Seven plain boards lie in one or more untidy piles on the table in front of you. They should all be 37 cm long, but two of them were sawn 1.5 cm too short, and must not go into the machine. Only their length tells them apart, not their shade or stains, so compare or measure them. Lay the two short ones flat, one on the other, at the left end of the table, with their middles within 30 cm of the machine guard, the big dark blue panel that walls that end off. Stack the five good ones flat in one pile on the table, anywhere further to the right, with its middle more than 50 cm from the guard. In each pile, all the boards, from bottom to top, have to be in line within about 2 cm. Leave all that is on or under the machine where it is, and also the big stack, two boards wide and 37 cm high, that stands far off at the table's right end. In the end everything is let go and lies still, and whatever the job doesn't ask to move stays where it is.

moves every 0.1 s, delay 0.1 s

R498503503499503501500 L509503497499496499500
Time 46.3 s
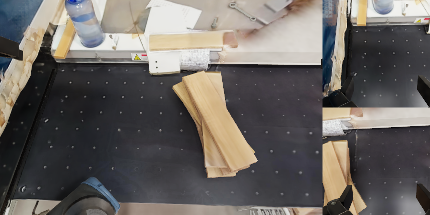C560 R590586327501588547600501495088 L409584334500587550600501497087

R496506507498505502500 L518507495498491498500
R492511512496509504500 L531512491496484496500
R490513515495511505500 L538514489495481495500
R486516517494514507500 L549518487493476493500
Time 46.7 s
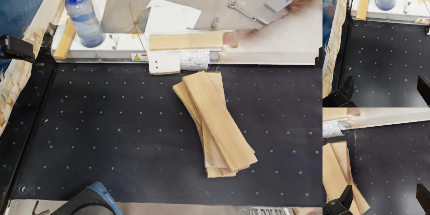C560 R589589329502590544599504488088 L417587332497588547599498511087

R485518518493516507500 L555520487493474492500
R484519517492517508500 L559522488493471492500
R484519516491517507500 L559522489493471492500
R483520514491517507500 L559522491493471492500
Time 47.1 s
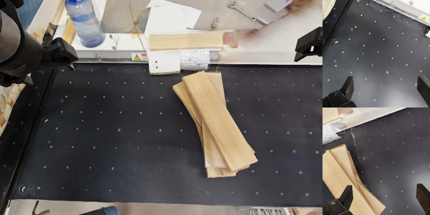C560 R584596335502594535594511467088 L437594327492593537590491543087

R483520514492517507500 L560521492493471491500
R483520512492517507500 L560521493493471491500
R483519511491516507500 L560521494493471491500
R483519509491517507500 L560521496493471491500
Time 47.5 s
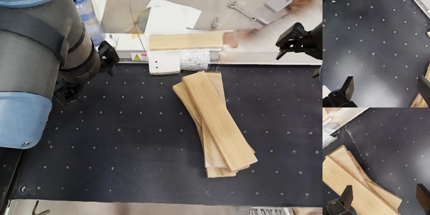C560 R578603340500597524583514446088 L459602324491596525566487574087

R482519508491517507500 L561521498494471490500
R483519506491517506500 L562521500494471490500
R483519505490517506500 L561521501494472490500
R483520503490517506500 L561521502494472490500
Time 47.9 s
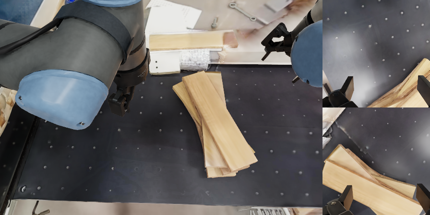C560 R571611343496599513569512428088 L481610324496599514533488594087

R483520503491517506500 L561521503495472490500
R484519501491516506500 L561521505495471490500
R484518500491516506500 L560521507495472490500
R486517498491515505500 L553518507496475490500
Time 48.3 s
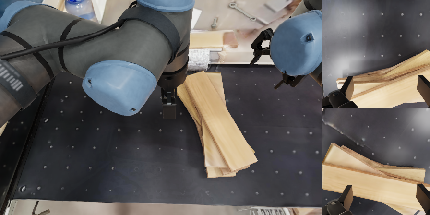C560 R565618343490599503551507414088 L503618325505600507496493600087

R488515498492513504500 L546516507496478491500
R492512498494510503500 L534511505497483493500
R493510498495508503500 L528509505498487495500
R497505498497504502500 L515504503499494498500
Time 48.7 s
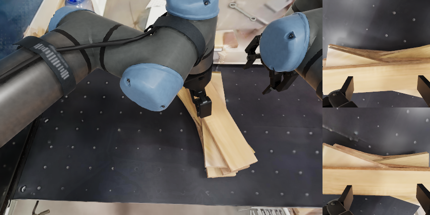C560 R561623343485599495537501407088 L519624327514599505470499595087

R498502499 L507502502
hold
hold
hold
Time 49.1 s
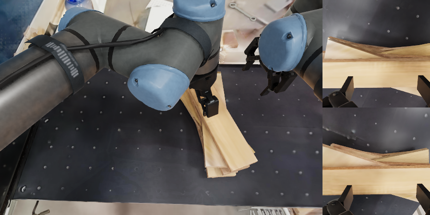C560 R561624342484598494535500406088 L521625328514599505466500594087

R497512500500500500460 L502512501500499500470
R495524499500500500460 L504524501501499500470
R493539497500500500460 L506538501500499500471
R492543497500501500460 L506543501500500500489
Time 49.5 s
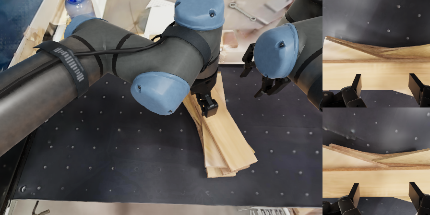C560 R560629342484598494535500406063 L522630328515599506465500594062

R491546497500501500460 L506547501
R491546497500500500460 L506546501
R494540497500500500466 L505540501
R495535498500500499483 L504535501
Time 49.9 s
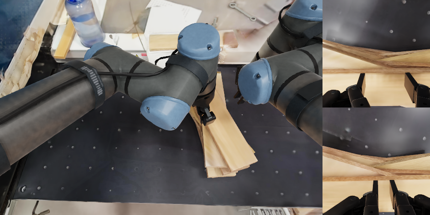C560 R557645341483598494534500406013 L524646329515599506465500594057

R497525499500500499492 L503526500
R498521499 L502520499
R500511499 L500511499
R500505499 L500505499
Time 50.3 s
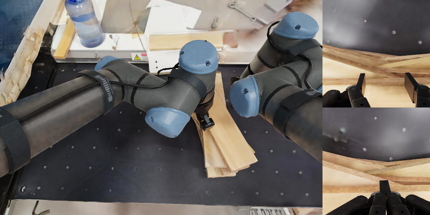C560 R556655341484599494534500406000 L526655329515599506465500594057

hold
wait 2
R500505500 L500505500
R499510500 L500510500
R498512500 L501512500
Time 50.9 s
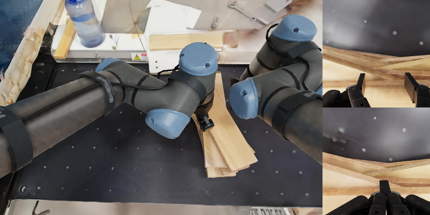C560 R556656340484599494534500406000 L526657329515599505465500594057

R497510499 L502511500
R495506498 L505505501
R492503498 L507500502
R493500498 L506497502
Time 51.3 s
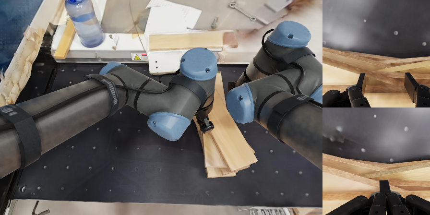C560 R554659340484599494534500406000 L527660330515599505465500594057

R496500499 L503499502
R496497499 L503497501
R496496499 L503495502
R496490499 L503488501
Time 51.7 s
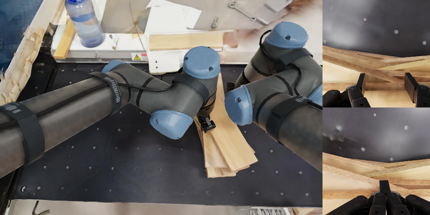C560 R554659340485599494534500406000 L527660330514599505465500594057

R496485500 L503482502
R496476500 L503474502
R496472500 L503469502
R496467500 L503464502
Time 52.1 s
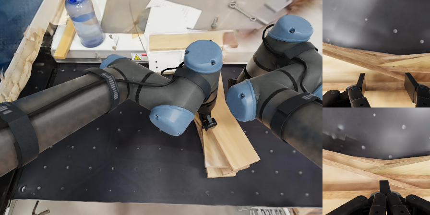C560 R554654339485599494534499406000 L527654330514599504465501594057

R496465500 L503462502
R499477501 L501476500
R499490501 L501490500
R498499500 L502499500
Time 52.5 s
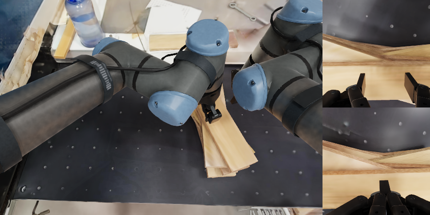C560 R553644339484599494534500406000 L528644330514599505465500594057

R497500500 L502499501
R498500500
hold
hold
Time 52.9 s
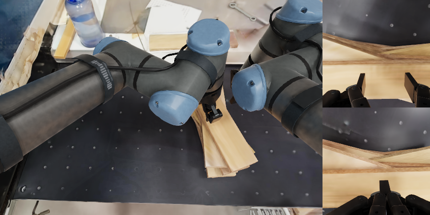C560 R552643339484599494534500406000 L528643330515599505465500594057

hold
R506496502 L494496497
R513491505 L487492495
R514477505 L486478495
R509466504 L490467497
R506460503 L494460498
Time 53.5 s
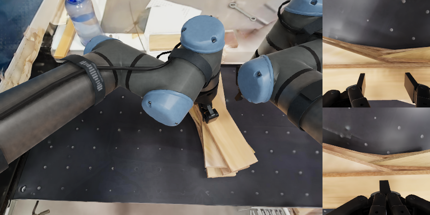C560 R556639340484599494534499406000 L525639329514599505465500594057

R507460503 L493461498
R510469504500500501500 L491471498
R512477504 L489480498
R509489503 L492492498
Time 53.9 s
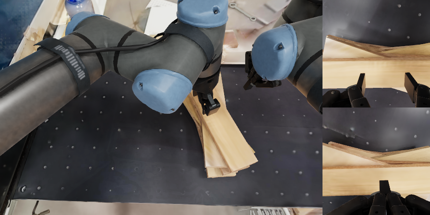C560 R559626341484599494534500406000 L522627328514599505465500594057

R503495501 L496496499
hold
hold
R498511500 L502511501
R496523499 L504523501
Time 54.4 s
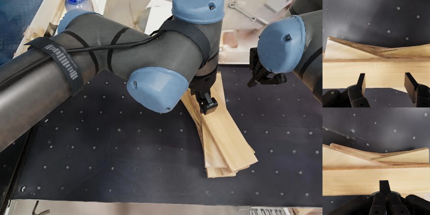C560 R560624342484598494534500406000 L521625328515599505465500594057

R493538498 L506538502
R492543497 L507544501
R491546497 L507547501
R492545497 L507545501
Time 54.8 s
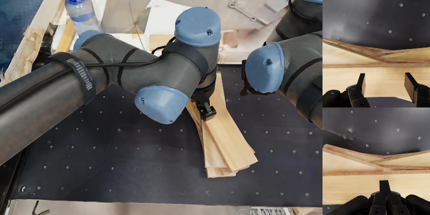C560 R558637341484598494534500406000 L523638328515599506465500594057

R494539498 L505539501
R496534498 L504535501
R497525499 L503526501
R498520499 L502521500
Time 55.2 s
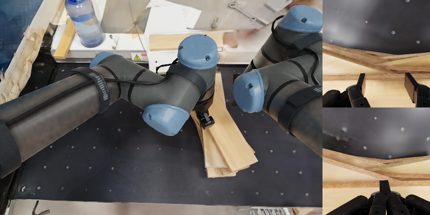C560 R556651340484598494534500406000 L525652329515599505465500594057

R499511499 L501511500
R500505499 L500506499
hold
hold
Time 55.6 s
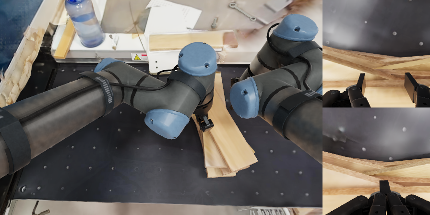C560 R556655340484598494534500406000 L525656329515599505465500594057

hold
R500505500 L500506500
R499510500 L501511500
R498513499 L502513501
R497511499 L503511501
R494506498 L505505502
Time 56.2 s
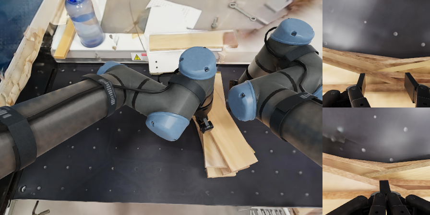C560 R555658340484598494534500406000 L526659329515599505465500594057

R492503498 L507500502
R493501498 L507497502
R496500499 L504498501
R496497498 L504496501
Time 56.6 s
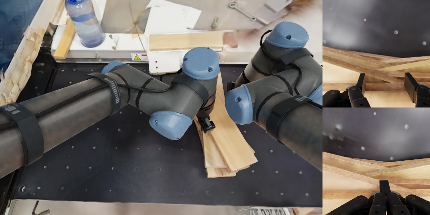C560 R554659340484599494534500406000 L527660330514599505465500594057

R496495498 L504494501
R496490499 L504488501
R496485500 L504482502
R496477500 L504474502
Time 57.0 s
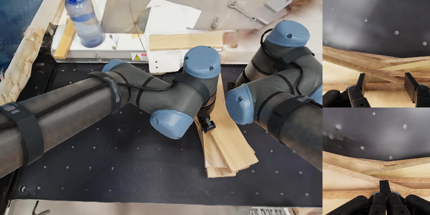C560 R554658339485599494534499406000 L527659329513599504465501594057

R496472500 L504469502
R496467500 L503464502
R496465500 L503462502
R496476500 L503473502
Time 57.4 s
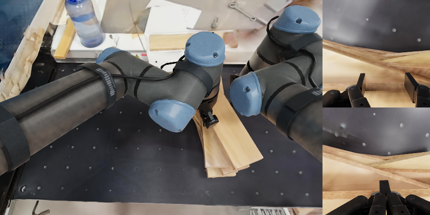C560 R554648339485599494534499406000 L527649329513599504465500594057

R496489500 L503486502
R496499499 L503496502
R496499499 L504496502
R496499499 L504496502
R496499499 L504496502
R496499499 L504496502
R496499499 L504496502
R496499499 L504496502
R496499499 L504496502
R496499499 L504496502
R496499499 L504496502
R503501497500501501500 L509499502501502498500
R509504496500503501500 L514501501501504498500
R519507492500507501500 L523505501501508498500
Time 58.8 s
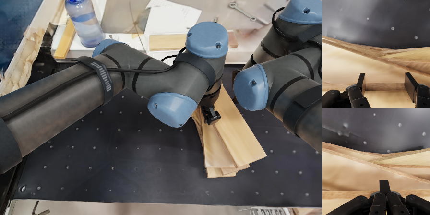C560 R555644339484599494533500406000 L528645329514599505466500594057

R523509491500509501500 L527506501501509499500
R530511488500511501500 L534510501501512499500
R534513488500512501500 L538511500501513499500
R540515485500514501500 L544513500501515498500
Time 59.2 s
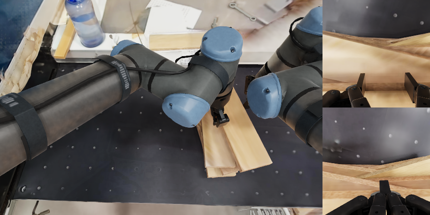C560 R565648336484599496522500402000 L537649329514599503478500597057

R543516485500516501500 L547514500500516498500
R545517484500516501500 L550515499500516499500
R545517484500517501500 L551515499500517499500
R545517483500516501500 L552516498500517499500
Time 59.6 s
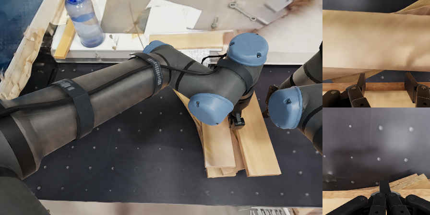C560 R581654330483599499502500400000 L553655329515599500497500600057

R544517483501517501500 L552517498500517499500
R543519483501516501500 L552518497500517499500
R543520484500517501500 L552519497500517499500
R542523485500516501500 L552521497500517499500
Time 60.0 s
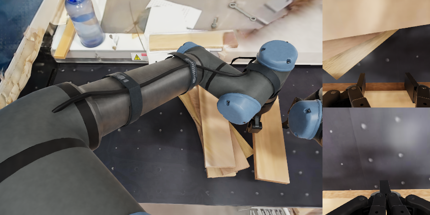C560 R598661324483599504481501402000 L571662329515599497518500598057

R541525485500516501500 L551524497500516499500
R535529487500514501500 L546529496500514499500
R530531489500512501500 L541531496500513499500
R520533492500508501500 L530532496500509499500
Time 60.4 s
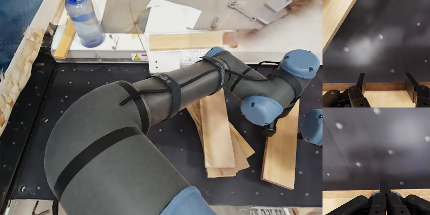C560 R613671319484599506462500407000 L587671329514599494537500593057

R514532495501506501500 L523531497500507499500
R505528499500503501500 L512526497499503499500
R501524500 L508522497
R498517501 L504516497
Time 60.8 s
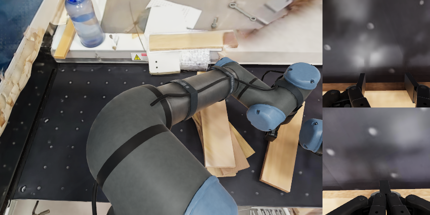C560 R619682317485599507456500410000 L593683329514599493543500590057

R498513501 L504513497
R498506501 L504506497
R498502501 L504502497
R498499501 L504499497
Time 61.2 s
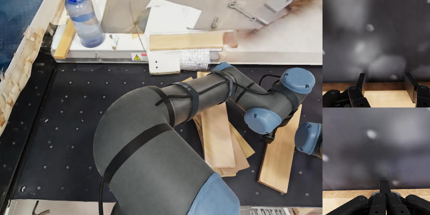C560 R619686316485599507456500410000 L593687329514599493543500590057

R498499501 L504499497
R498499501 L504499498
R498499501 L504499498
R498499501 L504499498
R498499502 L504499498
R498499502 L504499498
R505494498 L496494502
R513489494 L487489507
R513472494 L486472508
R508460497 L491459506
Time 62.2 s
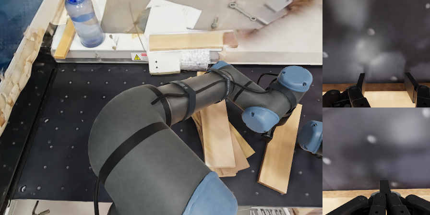C560 R621684315484598507456499410000 L591685330514599493544500590057

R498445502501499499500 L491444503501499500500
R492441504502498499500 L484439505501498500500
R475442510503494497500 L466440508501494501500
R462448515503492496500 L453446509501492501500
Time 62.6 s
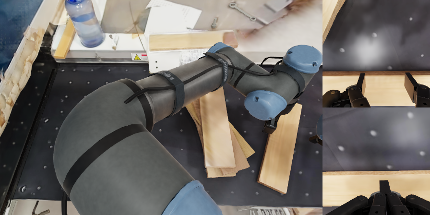C560 R620665315485598508458501409000 L586666331514599493542500591057

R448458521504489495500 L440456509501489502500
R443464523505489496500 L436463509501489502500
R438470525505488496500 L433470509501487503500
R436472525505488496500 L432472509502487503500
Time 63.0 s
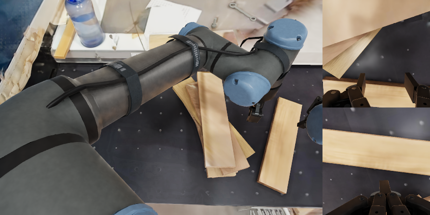C560 R601650322488599511470507405000 L565651334512599496530500595057

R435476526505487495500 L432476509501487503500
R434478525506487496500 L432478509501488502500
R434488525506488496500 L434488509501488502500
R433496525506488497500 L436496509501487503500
